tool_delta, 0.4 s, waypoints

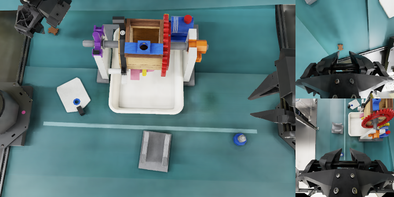R 223 531 152, -57 82 3, 3 -1 100, 30. L -336 724 473, 0 100 1, -39 1 -92, 37. Camera 785, -1 95 30, 100 1 0

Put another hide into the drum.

R500500500500500500501 L491482525500501500501
